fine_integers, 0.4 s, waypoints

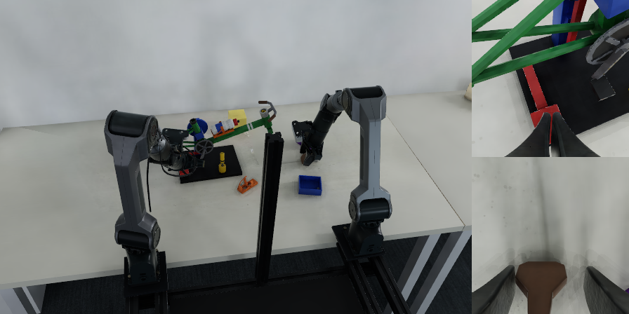R 379 -251 20, 3 26 -97, 99 -10 1, 54. L 339 171 82, 63 -22 -74, -33 -94 0, 0. Camera -688 184 1000, 74 -13 -66, -16 -99 2
37938,-25094,1950,-21901,-19830,-2985,5394,33913,17119,8228,27823,-4769,10724,0

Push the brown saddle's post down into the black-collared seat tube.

37548,-24889,1740,-21800,-19853,-2884,0,33912,17118,8220,27804,-4750,10739,0
